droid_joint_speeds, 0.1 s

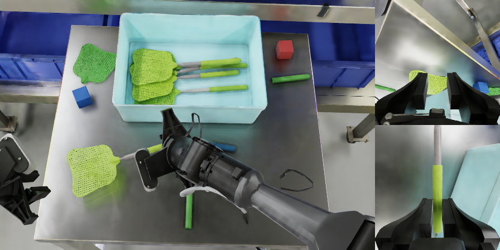R joints 52 104 -76 -21 40 -48, 319 26 70, 45 23 -86, 80 32 51, 12. L joints 23 67 -39 -32 61 87, 226 280 74, 30 -37 -88, 76 65 -1, 28. Camera 16 9 842, 41 -2 -91, 2 -100 3

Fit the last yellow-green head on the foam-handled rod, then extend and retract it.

[-0.20, -0.24, -0.05, 0.15, 0.18, -0.08, 1.00, -0.04, -0.01, 0.00, 0.01, -0.03, -0.04, 0.68]
